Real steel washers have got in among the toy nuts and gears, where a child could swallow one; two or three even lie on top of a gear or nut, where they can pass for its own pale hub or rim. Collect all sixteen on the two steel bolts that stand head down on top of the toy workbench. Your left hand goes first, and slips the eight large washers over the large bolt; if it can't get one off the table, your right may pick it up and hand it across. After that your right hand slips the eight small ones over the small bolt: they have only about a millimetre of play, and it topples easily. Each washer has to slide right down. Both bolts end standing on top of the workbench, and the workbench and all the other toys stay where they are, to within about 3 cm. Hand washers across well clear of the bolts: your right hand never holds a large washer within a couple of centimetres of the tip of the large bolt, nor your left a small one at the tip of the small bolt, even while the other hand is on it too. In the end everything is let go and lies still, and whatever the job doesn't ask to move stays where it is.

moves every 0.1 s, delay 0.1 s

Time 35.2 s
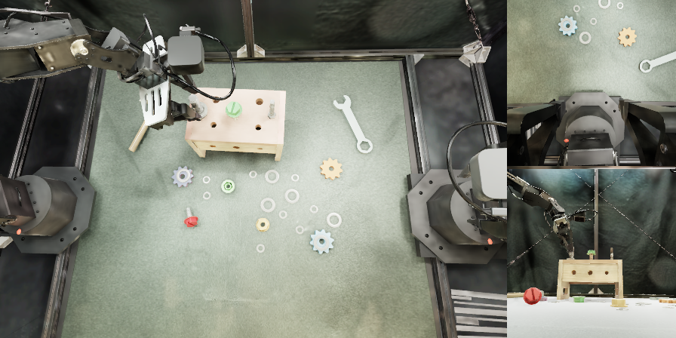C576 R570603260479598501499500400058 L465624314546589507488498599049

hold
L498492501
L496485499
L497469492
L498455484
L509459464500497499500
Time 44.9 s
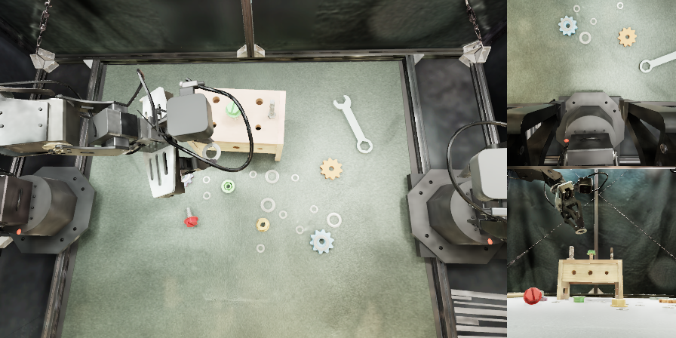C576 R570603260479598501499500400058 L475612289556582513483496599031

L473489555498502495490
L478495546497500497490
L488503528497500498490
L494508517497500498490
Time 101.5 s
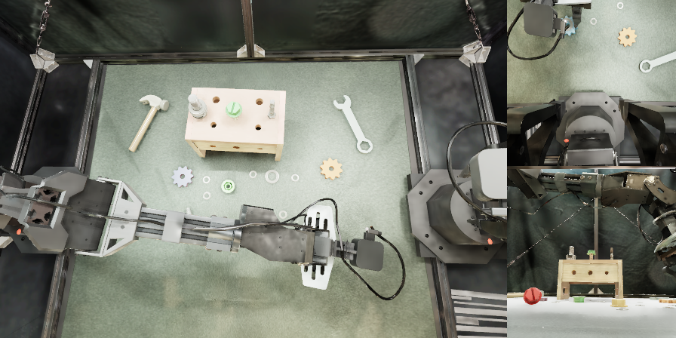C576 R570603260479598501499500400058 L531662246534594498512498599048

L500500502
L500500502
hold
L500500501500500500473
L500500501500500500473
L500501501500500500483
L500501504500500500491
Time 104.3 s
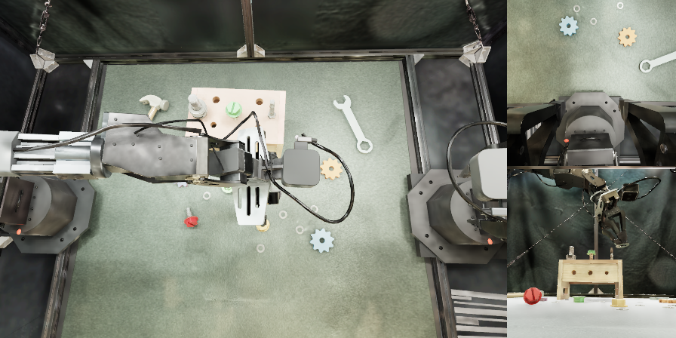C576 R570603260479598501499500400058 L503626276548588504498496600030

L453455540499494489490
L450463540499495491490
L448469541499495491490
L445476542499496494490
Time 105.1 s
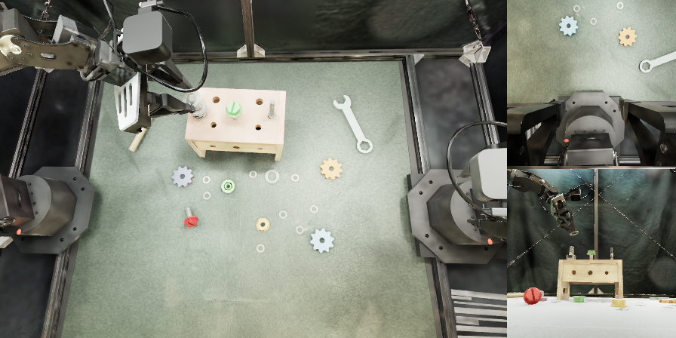C576 R570603260479598501499500400058 L466606308561578511487496599031

L493521510
L502518502
L505516500
L505512499
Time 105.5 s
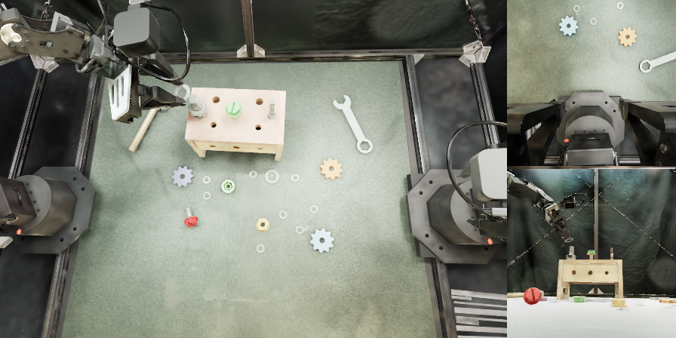C576 R570603260479598501499500400058 L462611313562578510487497599031

L505509498
L504507498
L504507498
L505507497
L505505498
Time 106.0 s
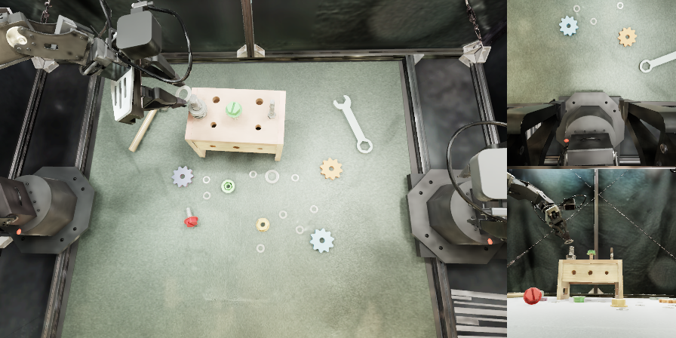C576 R570603260479598501499500400058 L462612313562578510487498599031

L504504498
L503502498
L502500498
L502499498
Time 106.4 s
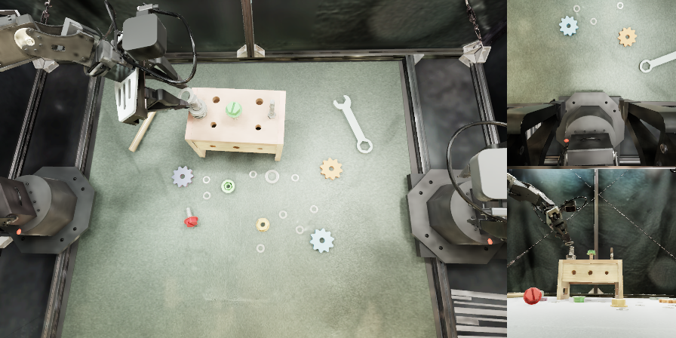C576 R570603260479598501499500400058 L463614313561579509486499599031

L502499499
L502499499
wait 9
L500500501
L500502501
L501503502
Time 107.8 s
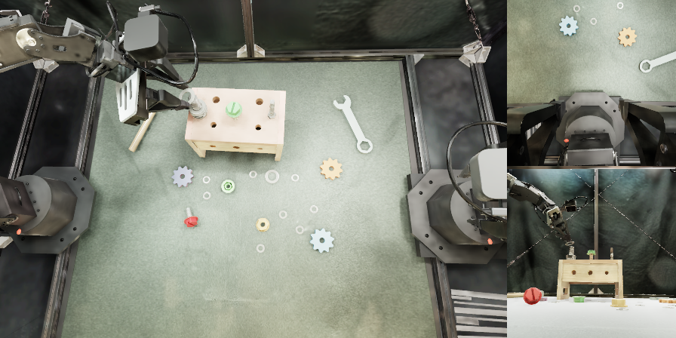C576 R570603260479598501499500400058 L463614313561578509487499599031

L501504503
L500505502
L500504502
L500505501500499501490
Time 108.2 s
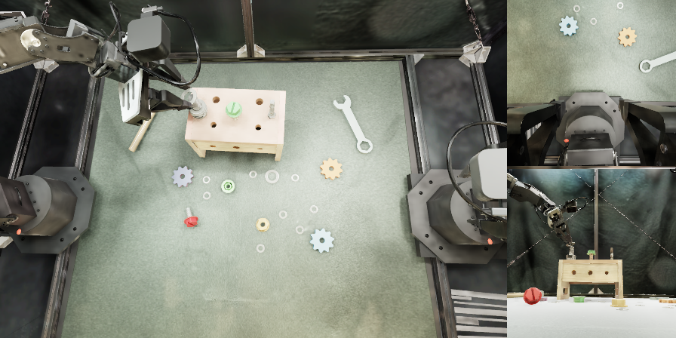C576 R570603260479598501499500400058 L464614313562578509487499599031

L500505501
L500505501
L500504501
L501505501
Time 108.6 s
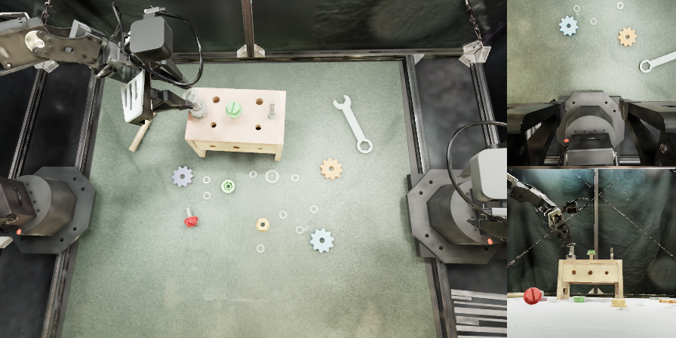C576 R570603260479598501499500400058 L464615314561578509487498599031

L501505501
L501505501
L501505501
L500506500499499501490
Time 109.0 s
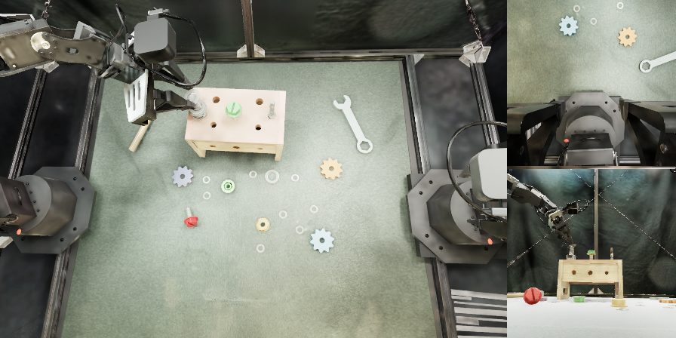C576 R570603260479598501499500400058 L465616314561579509487498599031

L500507499
L499509499499500502490
L499510499500501503490
L498509500
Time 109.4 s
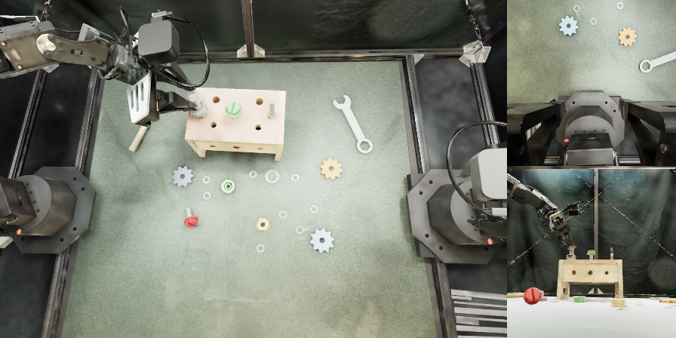C576 R570603260479598501499500400058 L465618314560579509487499599031

L498508499499500506490
L498509499499499509490
L499509499499500512490
L500508500499501513490
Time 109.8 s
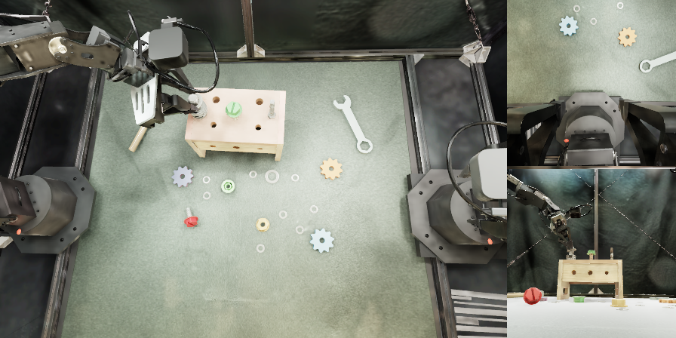C576 R570603260479598501499500400058 L465621314554584508487499599031

L499505500499500509490
L499503500500500504490
hold
hold
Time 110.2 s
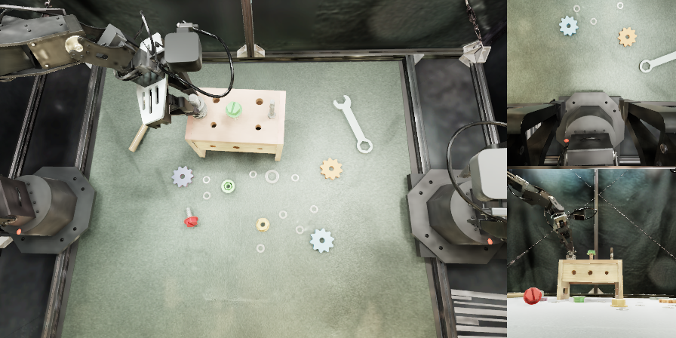C576 R570603260479598501499500400058 L465623314546588507487498599030

hold
L499500500500500500516
L499500501500500500516
L499500500500500500511
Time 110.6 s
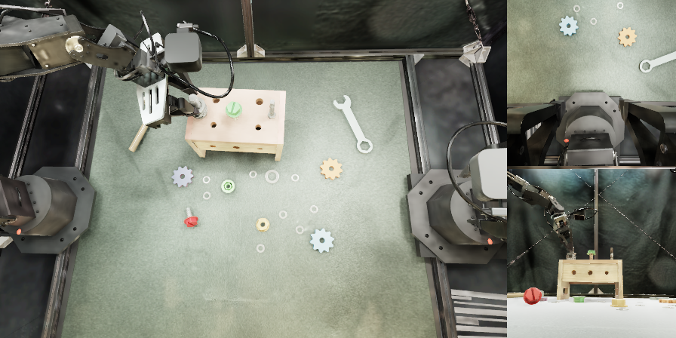C576 R570603260479598501499500400058 L465623314546588507488498599039

hold
hold
hold
L497491499
L495483499
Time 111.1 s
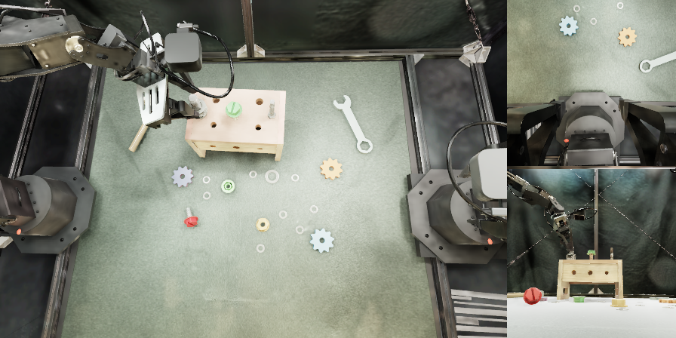C576 R570603260479598501499500400058 L465623314546589507488498599045

L498467487
L502455477
L515466457503487498500
L526480444504474497500
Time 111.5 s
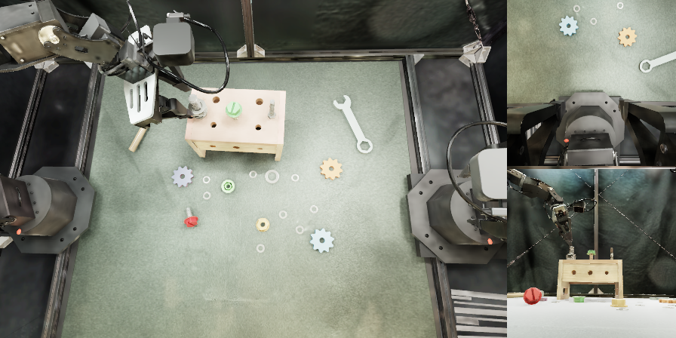C576 R570603260479598501499500400058 L464614309545589508482499598045

L531505446507465495500
L529523459509461495500
L524541476510459497500
L519550486510458499500
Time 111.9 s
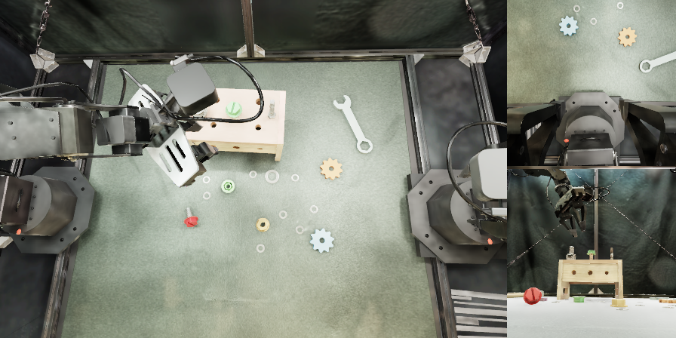C576 R570603260479598501499500400058 L474618290538586535433499574045

L517553491510457499500
L519551491510456497500
L519552490509462498500
L519551489508467498500
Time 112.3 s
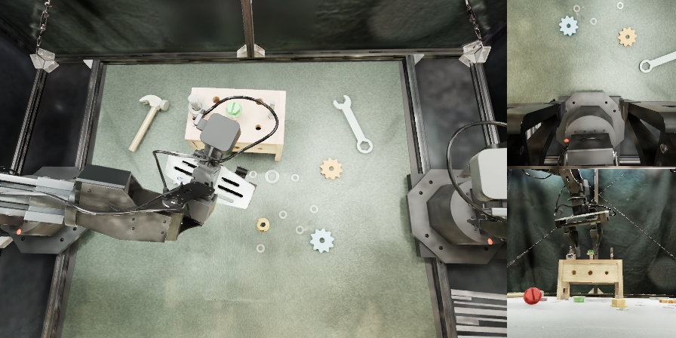C576 R570603260479598501499500400058 L480638285513581557404497527045

L516540492505480499500
L512529493504491500500
L508517496502498500500
L506510498
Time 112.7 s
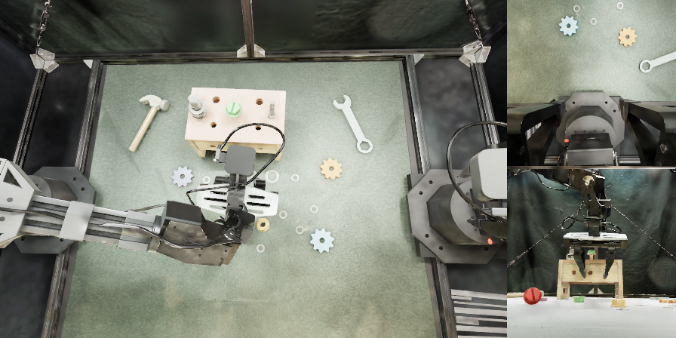C576 R570603260479598501499500400058 L484650282503579561401496510045

L504503500
L503498500
L502495501
L501496501
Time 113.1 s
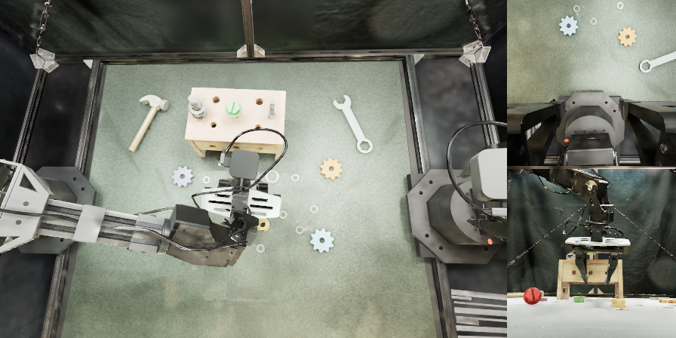C576 R570603260479598501499500400058 L485653281503579561401496509045

L501495501
L501495501
L500497501
L500497500
L500497500
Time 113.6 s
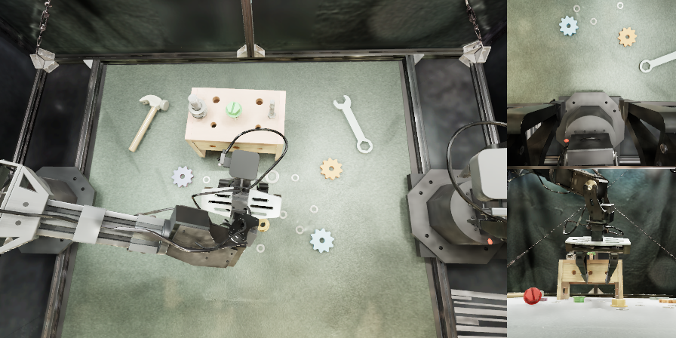C576 R570603260479598501499500400058 L485652281503578562401496510045

hold
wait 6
L509499504
L517499508
L531504517
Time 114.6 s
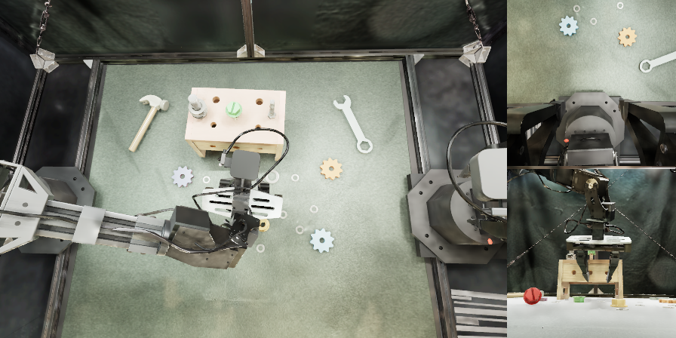C576 R570603260479598501499500400058 L487651281504578562401497510045

L540513525
L530524525
L517531519
L507530509
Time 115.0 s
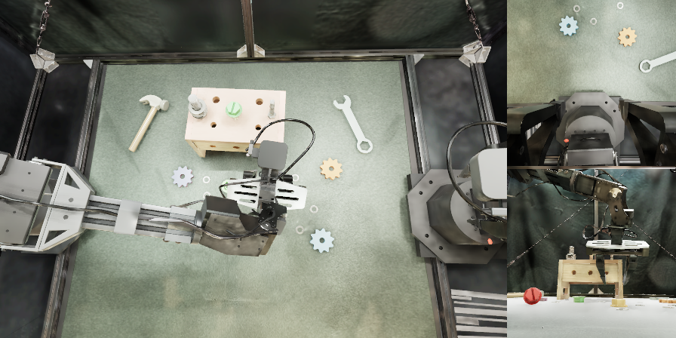C576 R570603260479598501499500400058 L498655287504578562401497510045

L503525506
L501519505
L500517505
L499515505
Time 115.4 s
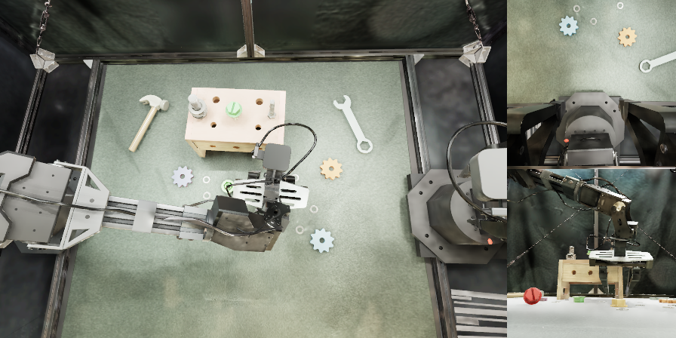C576 R570603260479598501499500400058 L499660287504578562401497511045

L499513506
L499512506
L498511506
L498509506
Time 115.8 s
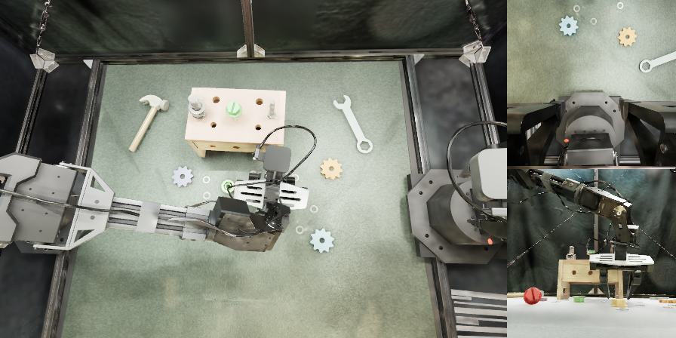C576 R570603260479598501499500400058 L500662287505578562401497511045

L498508506
L498508506
L498508506
L498506505
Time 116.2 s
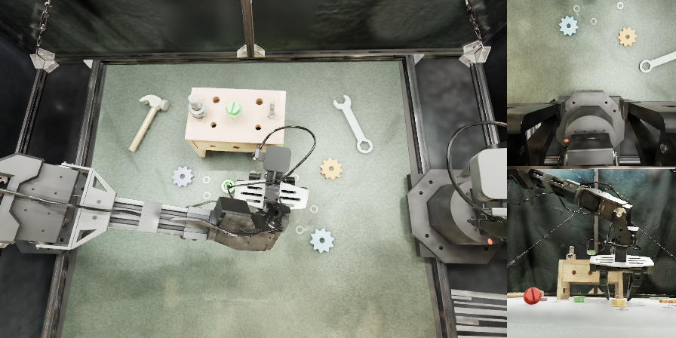C576 R570603260479598501499500400058 L499664288504578562401497510045

L499502503
L499503501
L499502501
L499502501
L499502501500499500476
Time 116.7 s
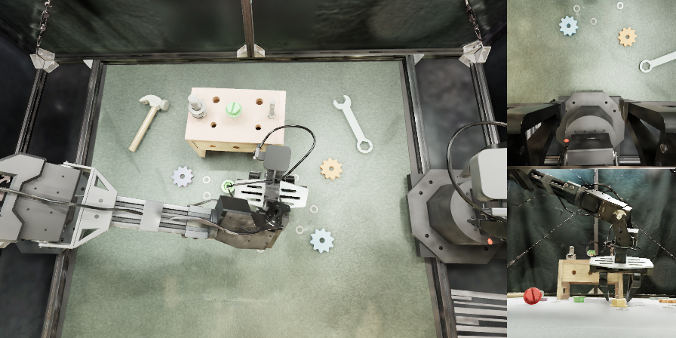C576 R570603260479598501499500400058 L499664288504578562401497510045

L499502501500499500476
L499502501500499500486
L498502501500500501491
L498502501500500501491
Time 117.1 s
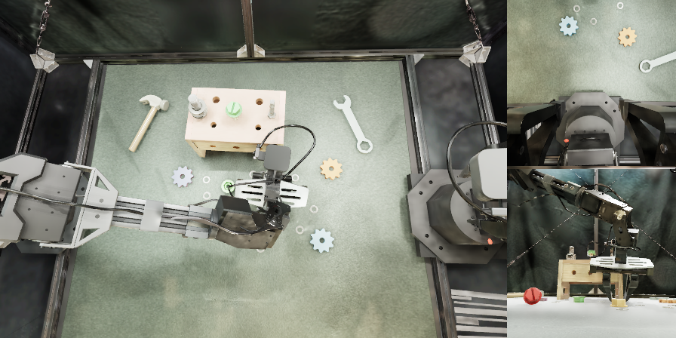C576 R570603260479598501499500400058 L500664288504578562401497510031

L498502500500500501491
L498502501
L499501501
L499501500
L498502501
hold
L499502500
hold
L499496500
L499490501
L497478500
L496465499500501499490
L491442495501512496490
L485425491502522494490
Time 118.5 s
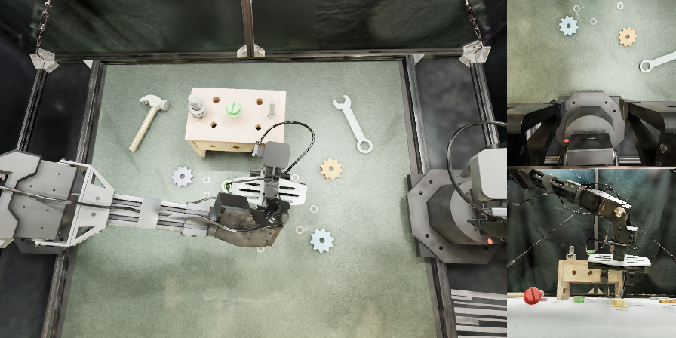C576 R570603260479598501499500400058 L497660289502578562401494511031

L481418486504534493490
L477419482505540492490
L474422479505545492490
L472424480505547492490
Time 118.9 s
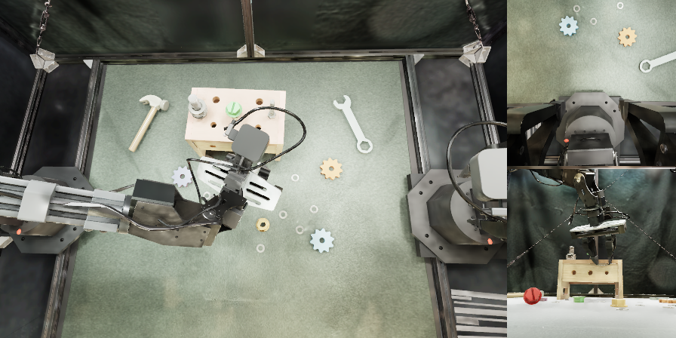C576 R570603260479598501499500400058 L490635288529575559412498547031

L470428485505548492490
L468430490505547492490
L464447513504541492490
L475470516501524493490
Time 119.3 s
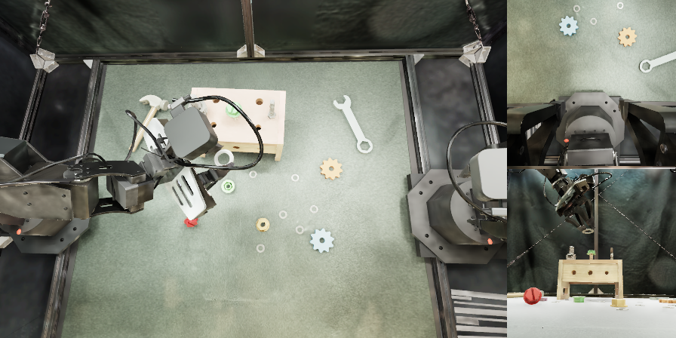C576 R570603260479598501499500400058 L480611285563570535454497589031

L480486520498516495490
L484489514499516496490
L481493527499514496490
L485496526497507495490
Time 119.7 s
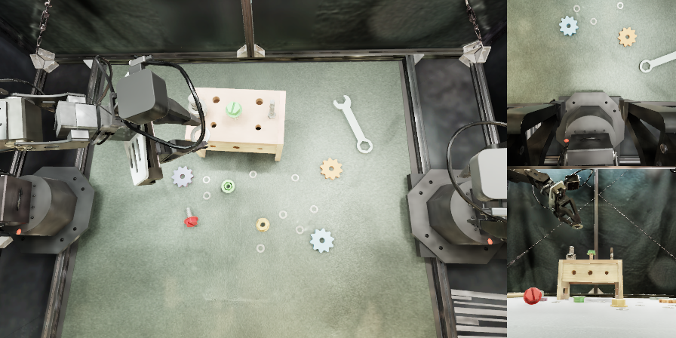C576 R570603260479598501499500400058 L473605293572567519479495598031

L482501534496506495490
L488501523497506496490
L488505527496501497490
L488509527497500498490
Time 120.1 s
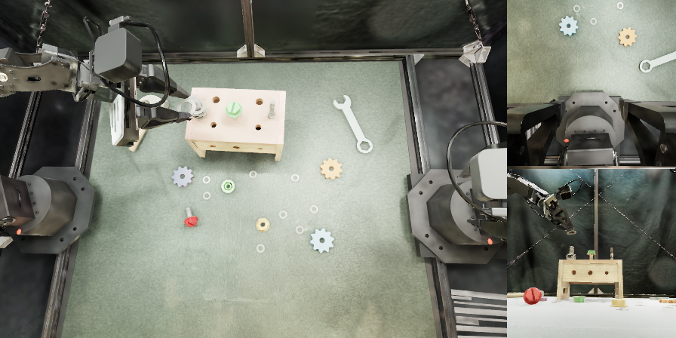C576 R570603260479598501499500400058 L467605305576564512487496599031

L492515521497500499490
L496517516497499499490
L501516506
L503513501
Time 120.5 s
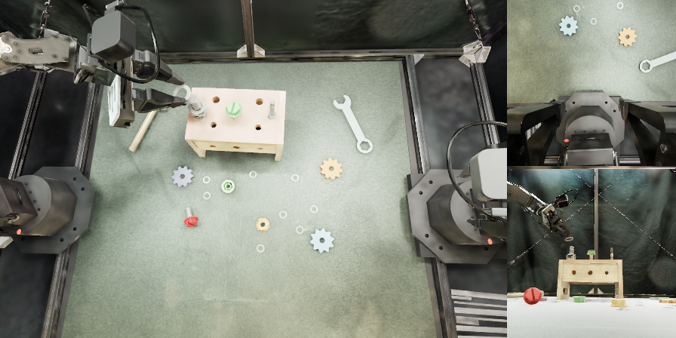C576 R570603260479598501499500400058 L463609313577563511487497599030

L502509499
L502506498
L502504498
L502503499
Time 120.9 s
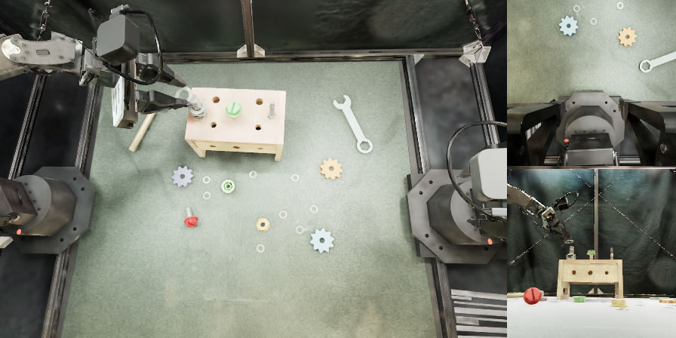C576 R570603260479598501499500400058 L463611313577563511487498599030

L502503499
L502503499
L502502499
L502501498
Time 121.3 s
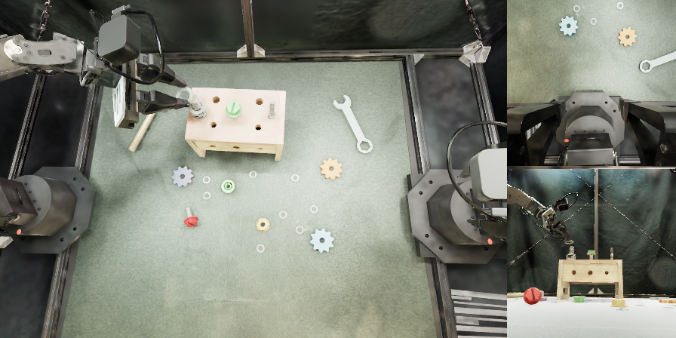C576 R570603260479598501499500400058 L464611313577563511487499599030

L501502498
L501500498
L501501498
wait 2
L501501499
L502502501
L502504501500500501490
L502504501
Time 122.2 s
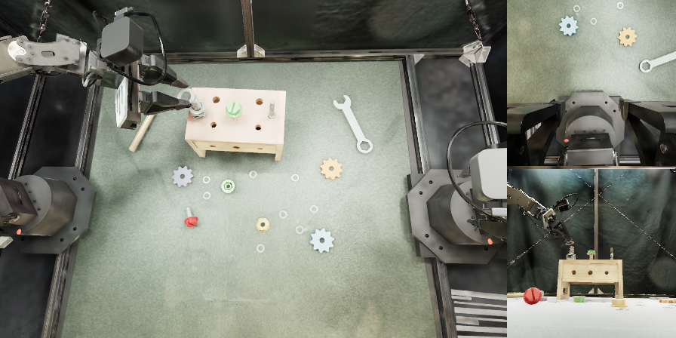C576 R570603260479598501499500400058 L464612313577563511487499599030

L502503501
L502503501
L502502501
L502502500500499501490
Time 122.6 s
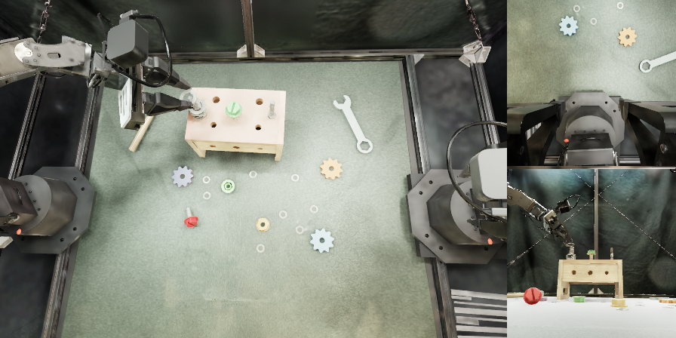C576 R570603260479598501499500400058 L465614313576564511487499599030

L502502500
L502502500
L502501502
L502501502
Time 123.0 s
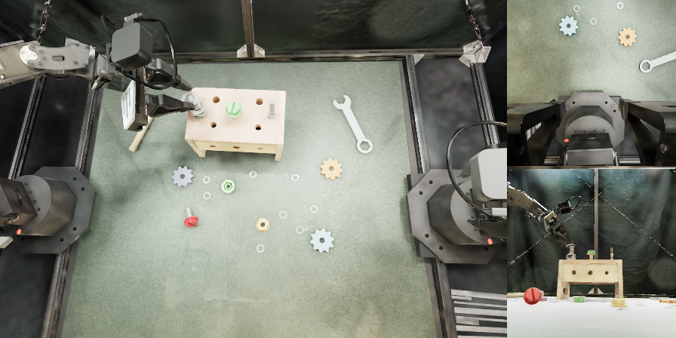C576 R570603260479598501499500400058 L465615313575565512486498599030

L503502502
L503503502
L503504501
L502504500500500501490
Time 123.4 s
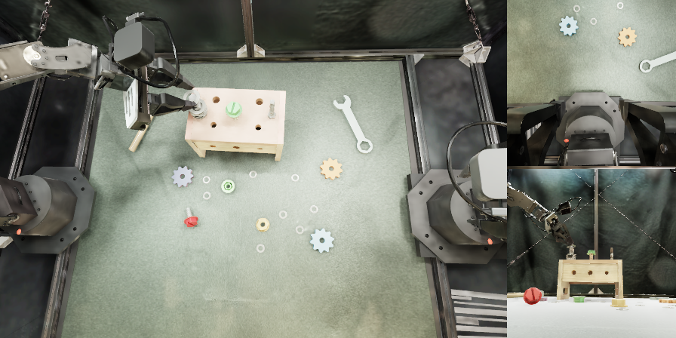C576 R570603260479598501499500400058 L466615314576564512485498599030

L502505500
L501504499
L500506500
L500507500499502500490
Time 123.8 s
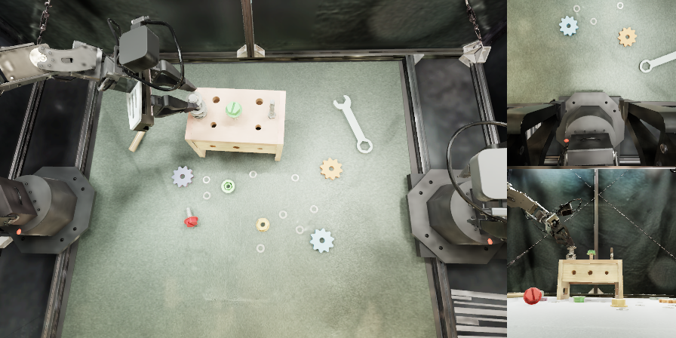C576 R570603260479598501499500400058 L466617314575565512486498599030

L500505500
L500504500499500502490
L499505501499499506490
L499505501499500508490
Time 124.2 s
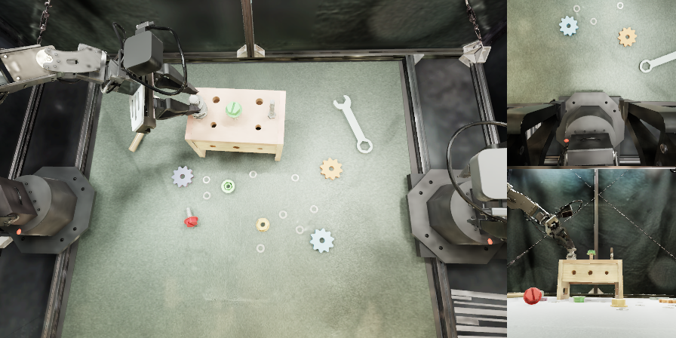C576 R570603260479598501499500400058 L466620314574567511487499599030

L502502500500501508490
L503499501501501505490
L503496501
L502495501
